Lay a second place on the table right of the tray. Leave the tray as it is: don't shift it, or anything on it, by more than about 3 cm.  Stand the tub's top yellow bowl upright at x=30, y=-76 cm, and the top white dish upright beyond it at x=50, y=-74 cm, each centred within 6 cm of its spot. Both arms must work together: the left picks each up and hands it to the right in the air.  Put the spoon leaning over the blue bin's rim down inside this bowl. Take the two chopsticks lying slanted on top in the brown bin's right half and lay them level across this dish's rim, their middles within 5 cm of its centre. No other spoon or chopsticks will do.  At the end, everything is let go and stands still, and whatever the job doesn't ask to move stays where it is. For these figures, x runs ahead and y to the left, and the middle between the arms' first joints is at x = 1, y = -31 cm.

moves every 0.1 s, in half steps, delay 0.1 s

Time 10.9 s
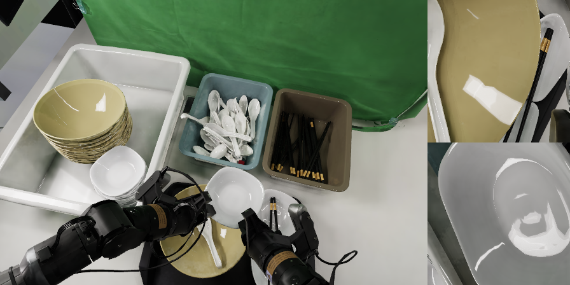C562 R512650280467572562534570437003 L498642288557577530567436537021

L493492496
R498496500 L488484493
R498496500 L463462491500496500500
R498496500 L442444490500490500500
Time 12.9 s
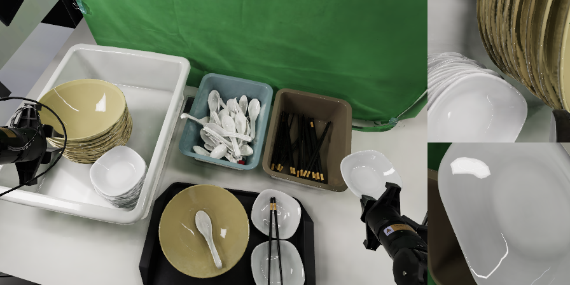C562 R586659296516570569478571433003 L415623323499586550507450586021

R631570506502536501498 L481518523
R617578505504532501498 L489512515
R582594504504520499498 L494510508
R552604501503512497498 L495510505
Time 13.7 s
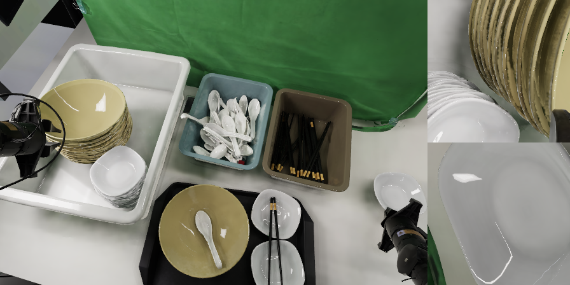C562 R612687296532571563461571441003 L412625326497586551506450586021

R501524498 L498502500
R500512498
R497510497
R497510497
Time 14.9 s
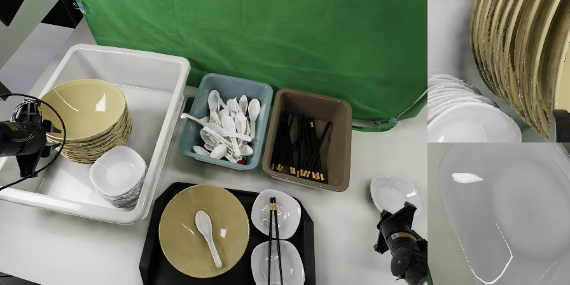C562 R613691296532570564462572441003 L412626327496586550506450586021

R500506498
R500510500
R500516500
R500520498
R499520496
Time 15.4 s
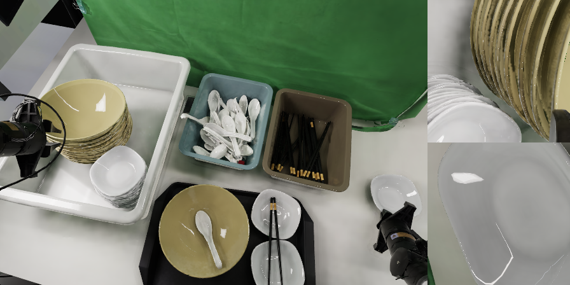C562 R613692296533568565463573442003 L412626327496586550506450586021

R500500500500500500498
R500500500
hold
hold
R500502498500500500519
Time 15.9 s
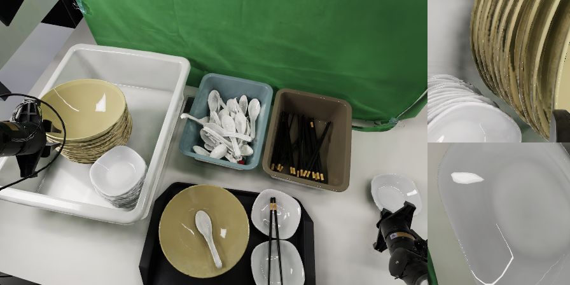C562 R613692297533567566463574443003 L412626327496586550506450586021

R500502498500500500519
R500502498500500500512
hold
hold
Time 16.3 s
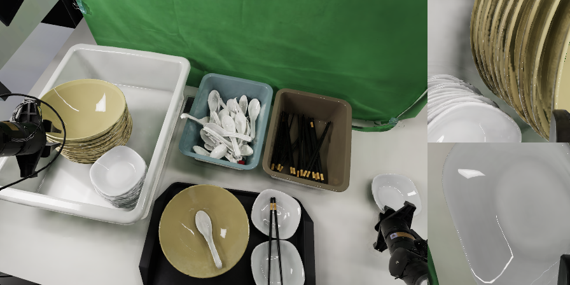C562 R613692297533567566463574443020 L412626327496586550506450586021

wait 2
R496492491
R492482484
R485442475
R484408471
R474388494488484493500
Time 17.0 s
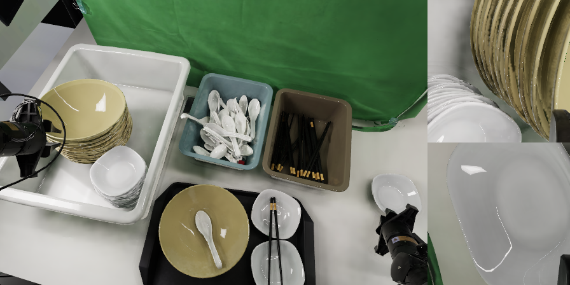C562 R612687294534567566463574444020 L412626327496586550506450586021

R461384518475468484500
R449406544462454471505
R434428558453442462505
R429452563450438457500
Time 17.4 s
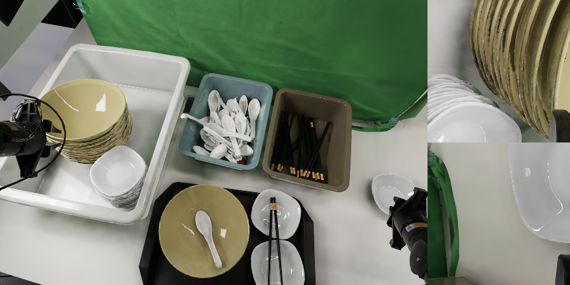C562 R607669298530572563482569430023 L412626327496586550506450586021

R429464563449436455500
R424476567449434455500
R421480570452432457500
R412486574454430456500
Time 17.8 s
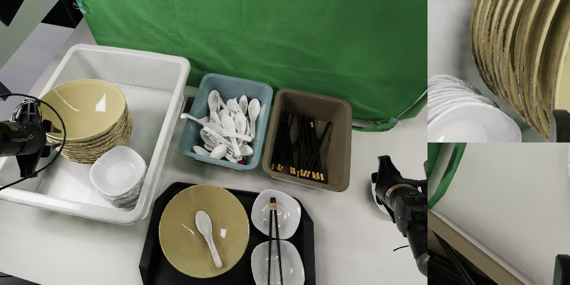C562 R597662309526580554525548416025 L412626327496586550506450586021

R405492580458428455500
R400506585460428457500
R397516588462428456500
R419546578464442466500
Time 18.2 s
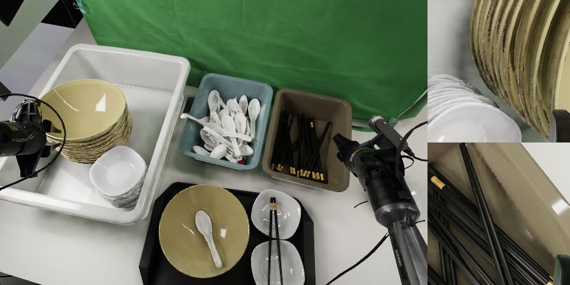C562 R583661324526585546566520427025 L412626327496586550506450586021

R440572565468454471500
R468590545473474482500
R491596531479488489500
R499572519486494493500
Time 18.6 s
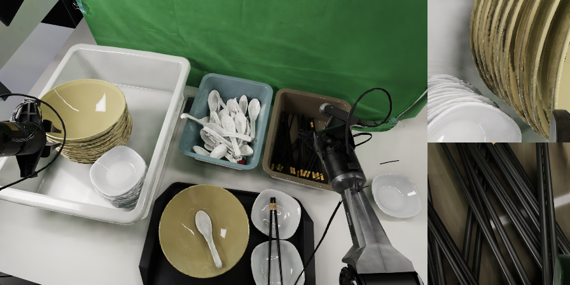C562 R574674336527588538583499444025 L412626327496586550506450586021

R499548513490496494500
R500518506495498497500
hold
R496492499
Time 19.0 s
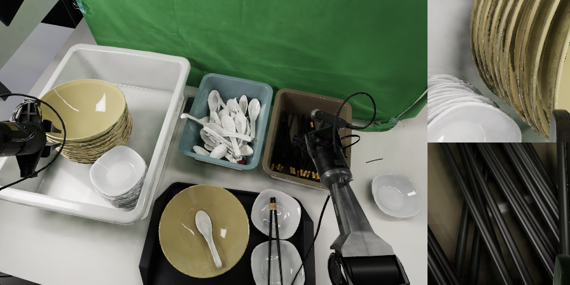C562 R575684338528590534584495446025 L412626327496586550506450586021

R498490499
R497492497
R495494497
R496496499
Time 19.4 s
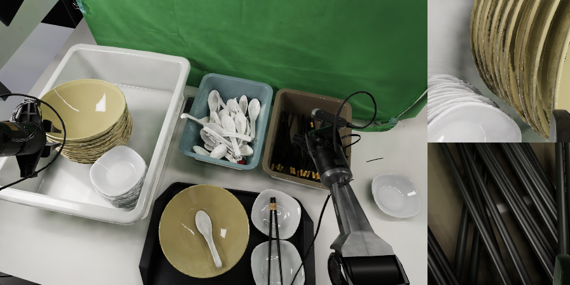C562 R575683338528590534584494446025 L412626327496586550506450586021

R498496500
hold
hold
hold
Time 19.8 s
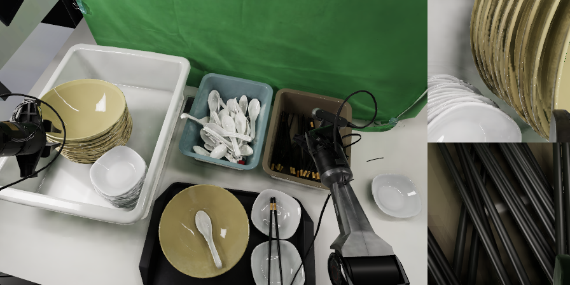C562 R575682338528590534584494446025 L412626327496586550506450586021

hold
R501506504
R504514509498498500500
R507524511496498501500
R508532508494498501500
R505538505
